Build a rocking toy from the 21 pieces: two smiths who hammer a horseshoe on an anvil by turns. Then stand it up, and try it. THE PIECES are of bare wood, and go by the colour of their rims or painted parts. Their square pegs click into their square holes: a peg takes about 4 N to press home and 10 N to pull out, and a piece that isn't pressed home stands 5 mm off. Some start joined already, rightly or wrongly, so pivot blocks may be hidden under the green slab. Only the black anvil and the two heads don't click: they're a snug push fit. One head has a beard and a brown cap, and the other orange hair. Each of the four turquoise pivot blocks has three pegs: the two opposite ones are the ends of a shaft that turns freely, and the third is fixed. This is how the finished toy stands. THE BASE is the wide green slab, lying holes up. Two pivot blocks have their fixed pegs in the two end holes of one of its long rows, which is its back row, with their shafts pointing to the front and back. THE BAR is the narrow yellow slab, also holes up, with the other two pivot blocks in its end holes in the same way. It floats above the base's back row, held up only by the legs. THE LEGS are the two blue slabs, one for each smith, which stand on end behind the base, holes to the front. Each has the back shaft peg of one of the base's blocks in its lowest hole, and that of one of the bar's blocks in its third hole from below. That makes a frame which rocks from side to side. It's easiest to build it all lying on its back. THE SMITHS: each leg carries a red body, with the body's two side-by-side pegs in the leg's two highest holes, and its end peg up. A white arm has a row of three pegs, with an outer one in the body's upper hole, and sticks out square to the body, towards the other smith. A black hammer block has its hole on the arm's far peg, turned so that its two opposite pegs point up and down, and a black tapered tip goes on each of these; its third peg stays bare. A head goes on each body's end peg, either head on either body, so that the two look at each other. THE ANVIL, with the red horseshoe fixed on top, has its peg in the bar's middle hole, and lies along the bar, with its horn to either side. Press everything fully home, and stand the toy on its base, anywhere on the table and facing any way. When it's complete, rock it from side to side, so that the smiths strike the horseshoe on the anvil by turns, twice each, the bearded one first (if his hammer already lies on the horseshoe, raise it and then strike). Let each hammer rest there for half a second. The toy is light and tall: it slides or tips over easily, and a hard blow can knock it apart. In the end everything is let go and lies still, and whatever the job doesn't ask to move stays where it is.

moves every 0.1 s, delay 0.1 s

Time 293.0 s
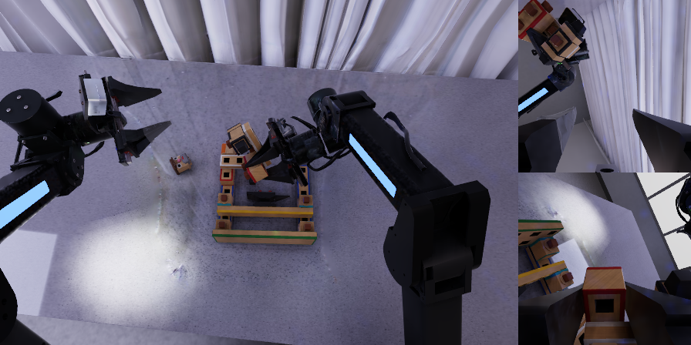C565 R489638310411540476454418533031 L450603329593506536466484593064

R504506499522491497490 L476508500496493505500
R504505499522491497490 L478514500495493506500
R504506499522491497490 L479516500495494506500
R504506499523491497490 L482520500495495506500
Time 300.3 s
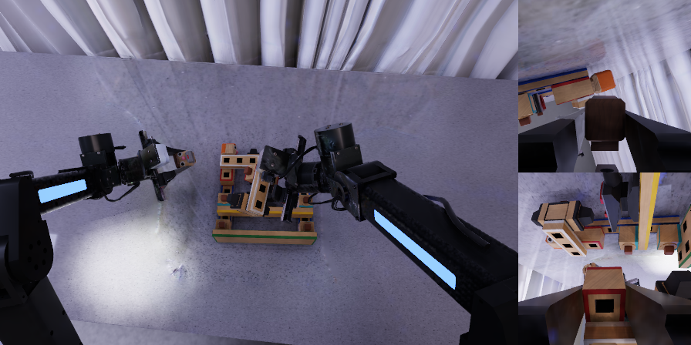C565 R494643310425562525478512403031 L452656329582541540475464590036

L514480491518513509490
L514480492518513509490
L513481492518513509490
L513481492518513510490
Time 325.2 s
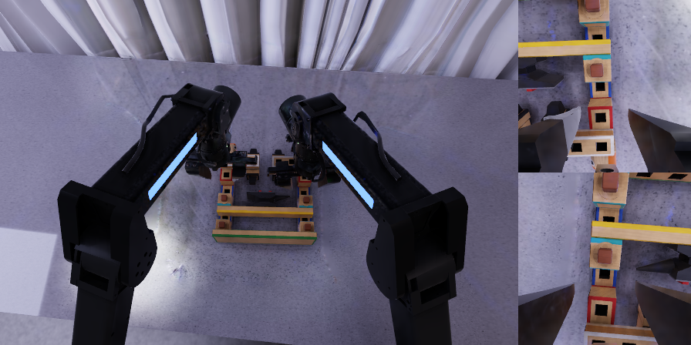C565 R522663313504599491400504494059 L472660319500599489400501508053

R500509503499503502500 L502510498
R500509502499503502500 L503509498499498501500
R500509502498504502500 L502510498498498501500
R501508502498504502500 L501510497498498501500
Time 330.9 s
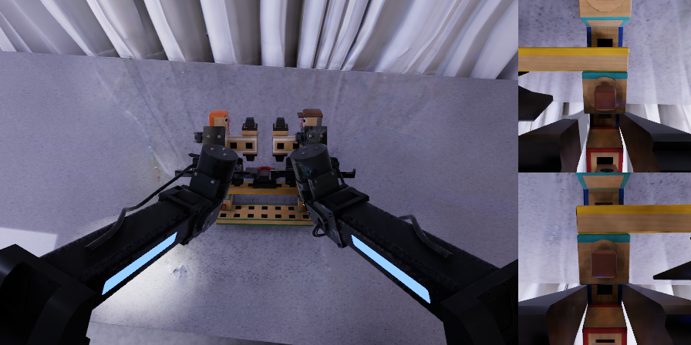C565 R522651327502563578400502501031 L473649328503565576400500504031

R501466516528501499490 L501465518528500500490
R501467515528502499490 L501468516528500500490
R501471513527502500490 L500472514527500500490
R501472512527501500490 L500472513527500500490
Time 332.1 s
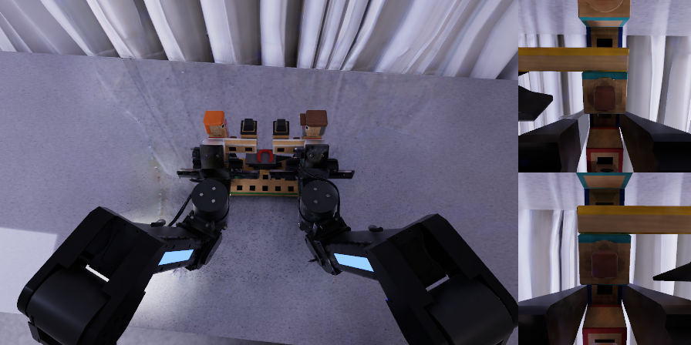C565 R522642333503515599400503503031 L473641333504517598400499504031

R500486501505501501490 L501486502505500500490
R500490501503500501490 L500490501503500500490
R500494501 L500494501
R499497500 L500497500
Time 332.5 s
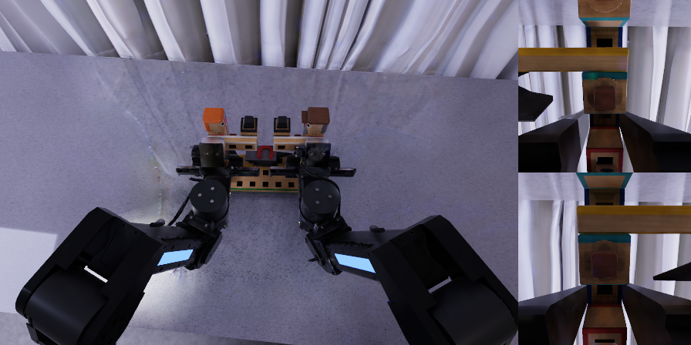C565 R523639334504511599400503503031 L473638333504514599400498504031

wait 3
R500500499 L500500499
R500503499 L500504499
R500506499501500500490 L500507499501500500490
R500506499 L500507499
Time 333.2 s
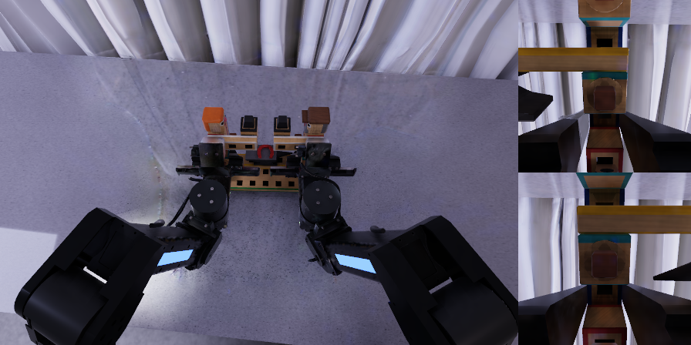C565 R523638334504510599400503503031 L473637333504512599400498504031

R500509499 L500509499
R500510499 L500510499
R500510499 L501510500
R500510499 L501509500
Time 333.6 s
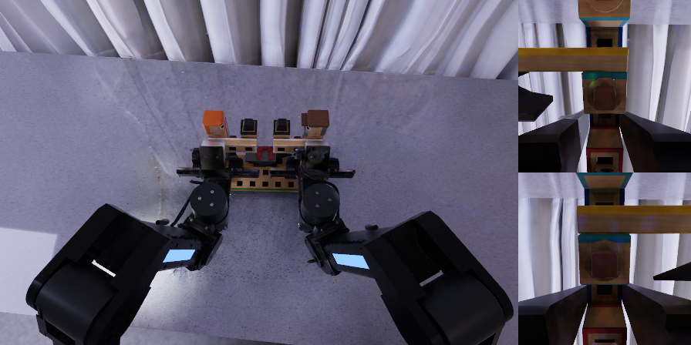C565 R522641333504509599400503503031 L473640333504512599400498504031

R500509500 L501509500
R500507500 L500508499
R500505500 L500505500
R500504500 L500504500
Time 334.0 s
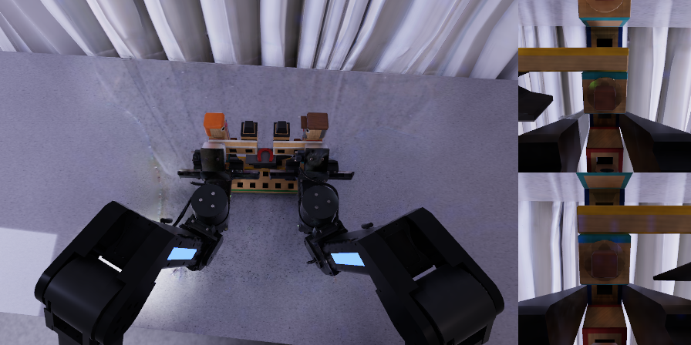C565 R523642333504509599400503504031 L473641333504512599400498504031

R500504500 L500504500
R500504500 L500504500
R500504500 L500504500
R500503500 L501503499
L500502500
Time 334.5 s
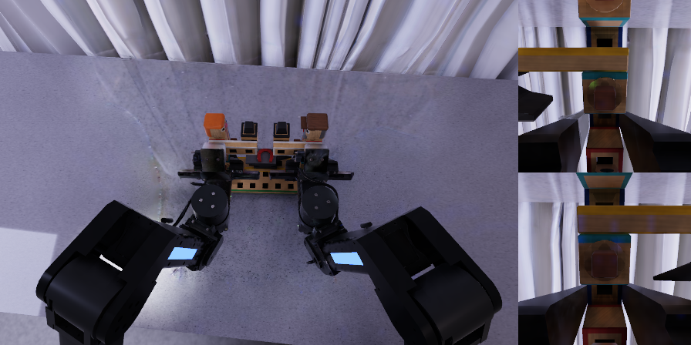C565 R522643333504510599400503504031 L473641333504512599400498504031

hold
hold
R500500500500500500516 L500500500500500500514
R500499500500500500516 L500500500500500500509
R500501500499500500512 L500501500499500500506
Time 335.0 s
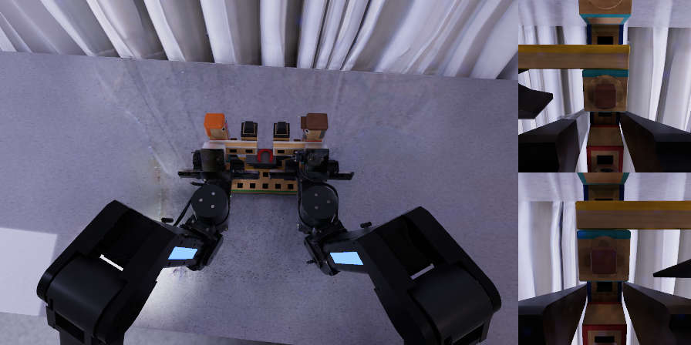C565 R522641334504507600400501504044 L474640334504509600400500504041

R500507498497500499500 L499507498497500502500
R501508498497500498500 L499507498497500502500
R501509498497500498500 L499504499
R501508498497500498500 L500502500
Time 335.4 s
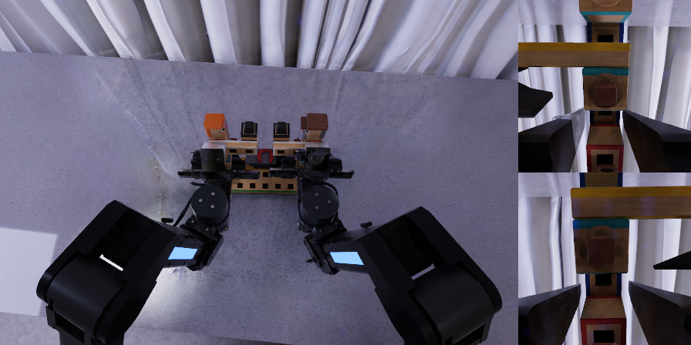C565 R522641334504507600400502504046 L473641333504511599400499504041

R500506499
R500504499
R500502500
hold
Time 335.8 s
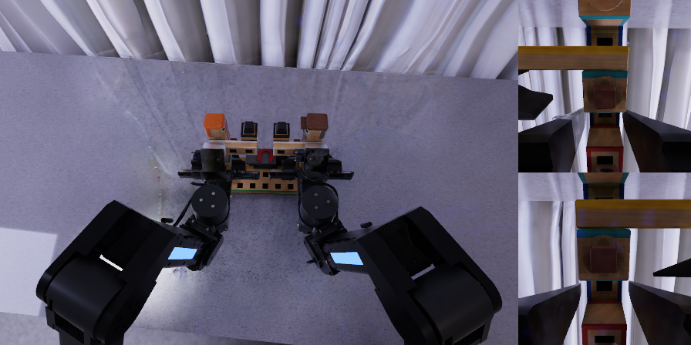C565 R522642334504509599400503504046 L473641333504512599400498504041

hold
R500500497
R500499494
R500498491
R500495490
R500494488
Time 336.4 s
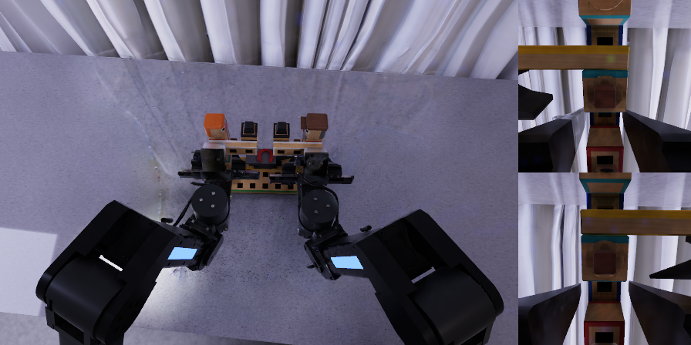C565 R522643330504511599400504503046 L473641333504512599400498504041

R500494486
R500493484
R500494483
R500493481
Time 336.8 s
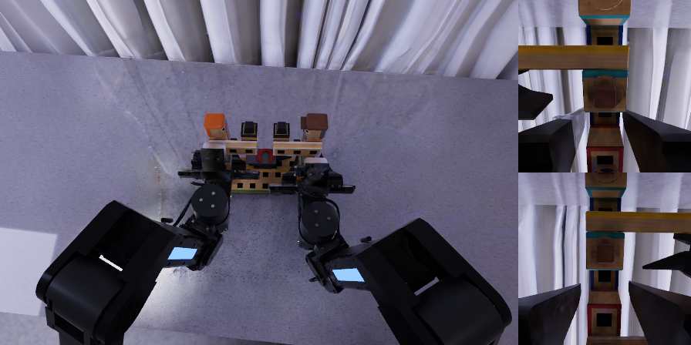C565 R522643324504511599400504503046 L473641333504512599400498504041

R500493479
R500493474502501502500
R500493469502501503500
R514490475502501502500
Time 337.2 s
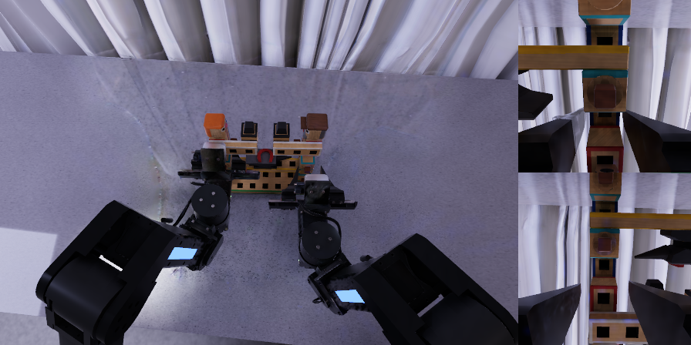C565 R522642314504511599400505503046 L473641333504512599400498504041

R527487484502500502500
R532487490
R519490494
R513492495
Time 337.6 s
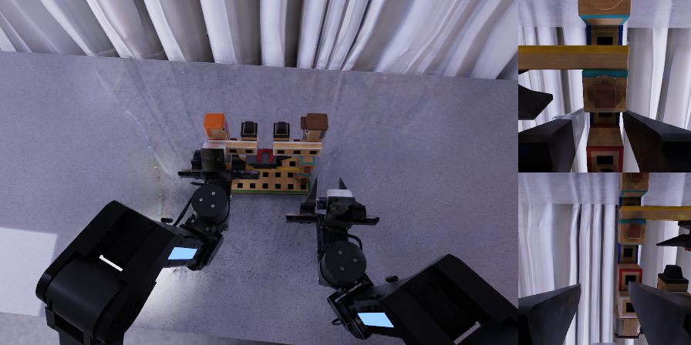C565 R532639308505510599400503505046 L473641333504512599400498504041

R513493494
R515492495
R511492496
R508494497
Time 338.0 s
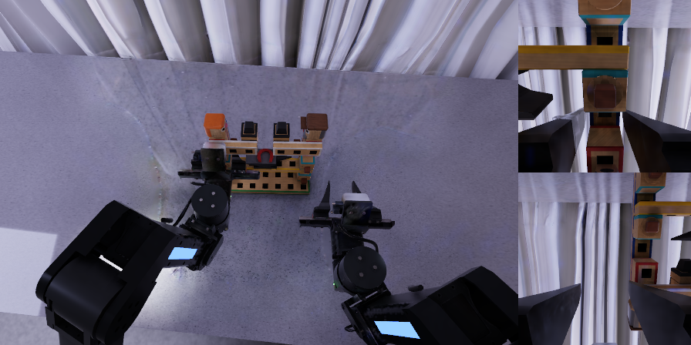C565 R537637306505510599400503505046 L473641333504512599400498504041

R507495497
R507495497
R506494497
R506495498
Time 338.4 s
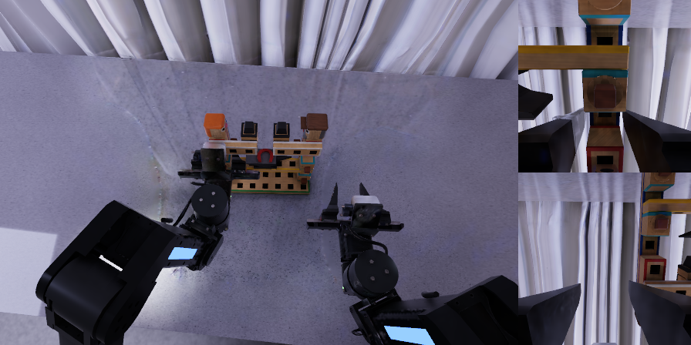C565 R540636305505510599400503504046 L473641333504512599400498504041

R505495498
R503496499
R500496500
R499498500
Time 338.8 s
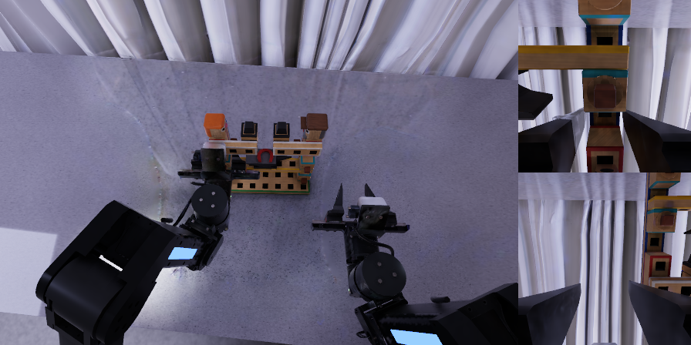C565 R542636304505510599400503504046 L473641333504512599400498504041

R499498500
R499498500
R499498500
R500498500
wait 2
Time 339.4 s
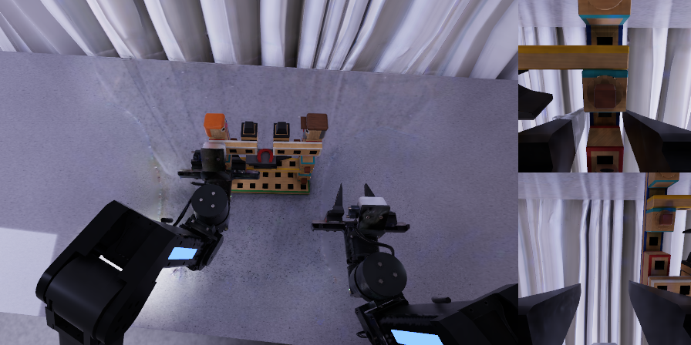C565 R542635304504509599400503504046 L473641333504512599400498504041

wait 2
L499497497500500498500
L498494494
L495493493499500494500
L492495494499500490500
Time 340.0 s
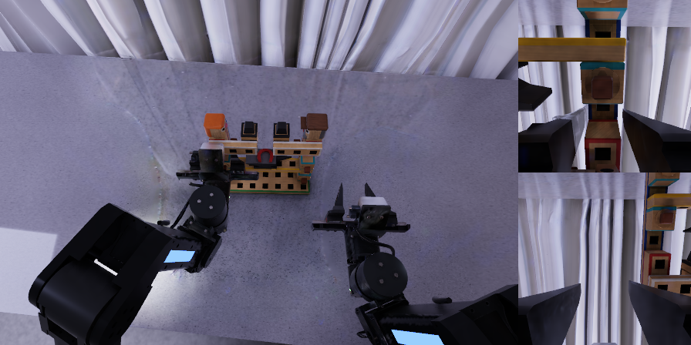C565 R542635304504509600400502504046 L472639332504512599400500504041

L489498497499500487500
L488501499500500487500
L492501500500500489500
L494500500501500491500
